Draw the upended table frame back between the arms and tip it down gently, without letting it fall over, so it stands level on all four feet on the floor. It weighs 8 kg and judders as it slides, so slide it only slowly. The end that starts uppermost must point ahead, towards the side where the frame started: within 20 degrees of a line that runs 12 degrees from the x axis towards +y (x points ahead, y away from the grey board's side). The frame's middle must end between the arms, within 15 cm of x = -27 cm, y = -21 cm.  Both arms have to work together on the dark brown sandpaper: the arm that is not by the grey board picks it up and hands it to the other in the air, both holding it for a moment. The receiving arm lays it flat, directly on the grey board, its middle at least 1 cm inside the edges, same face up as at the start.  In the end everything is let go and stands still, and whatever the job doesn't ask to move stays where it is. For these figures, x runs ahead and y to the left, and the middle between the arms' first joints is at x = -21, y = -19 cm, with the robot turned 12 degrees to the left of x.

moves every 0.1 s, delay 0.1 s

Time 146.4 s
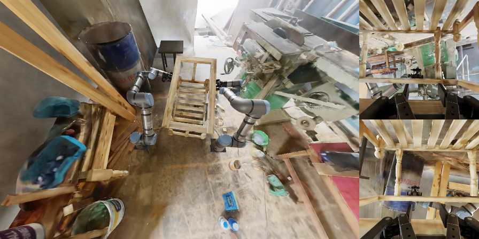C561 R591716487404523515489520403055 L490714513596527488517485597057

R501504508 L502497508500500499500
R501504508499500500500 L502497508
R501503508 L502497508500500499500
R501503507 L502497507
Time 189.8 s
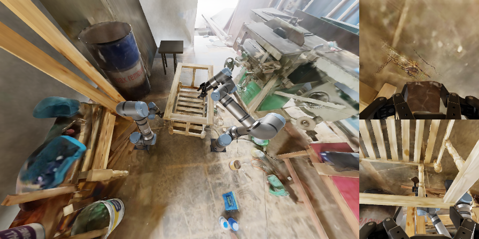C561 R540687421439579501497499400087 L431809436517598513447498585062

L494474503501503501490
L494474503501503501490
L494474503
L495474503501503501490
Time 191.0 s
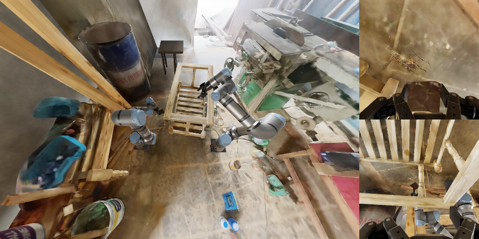C561 R540687421439579501497499400087 L428792438516598512453497588062

L496473503501502501490
L496473502501502501490
L497473502501503501490
L497474502
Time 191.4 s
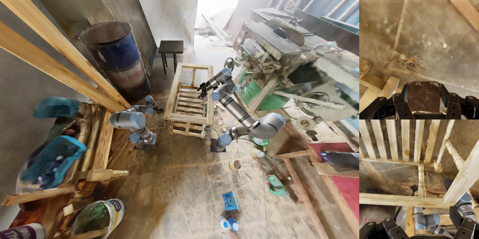C561 R540687421439579501497499400087 L428786438516598512454497589062

L497474502
L497474502501502500490
L498473502501502500490
L498473502501502500490
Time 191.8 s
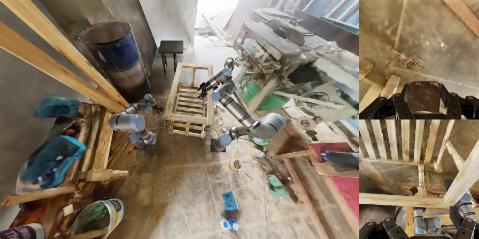C561 R540687421439579501497499400087 L427780439515598512456496590062

L499473502501503501490
L499473502
L499473502
L499474502500502501490
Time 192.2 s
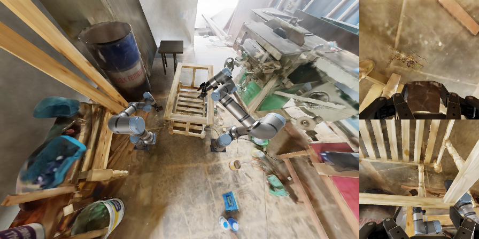C561 R540687421439579501497499400087 L427774439515598512458495591062

L499474502
L500474502500502500490
L500474502
L501473502501503500490
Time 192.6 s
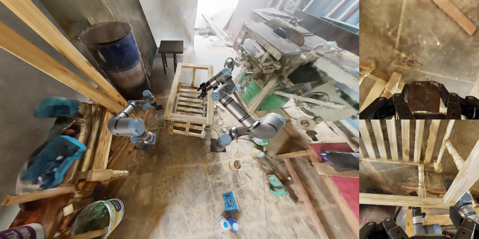C561 R540687421439579501497499400087 L427768440515598512459495591062

L501473502
L501473502
L501473502501502500490
L501474501
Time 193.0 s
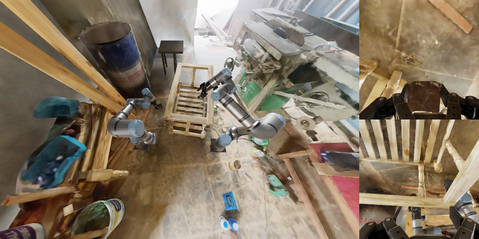C561 R540687421439579501497499400087 L427763440515598512461495592062

L502474501500502500490
L502474501
L503473501500502500490
L503473501501503500490
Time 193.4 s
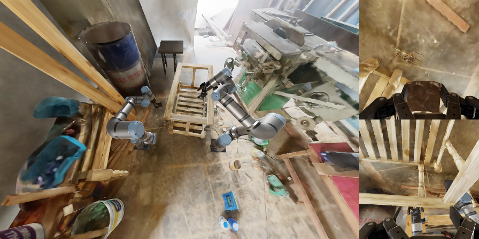C561 R540687421439579501497499400087 L427756440515598511462495593062

L503473501
L504473501
L504474500501502501490
L504474500
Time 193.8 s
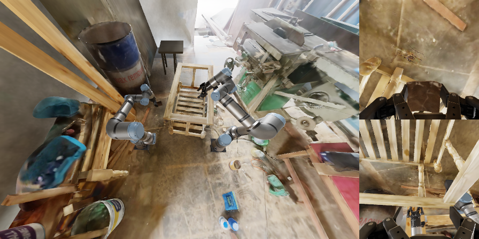C561 R540687421439579501497499400087 L428750441516598511464495593062

L504474500500502501490
L504474500
L505474500500502500490
L505474500
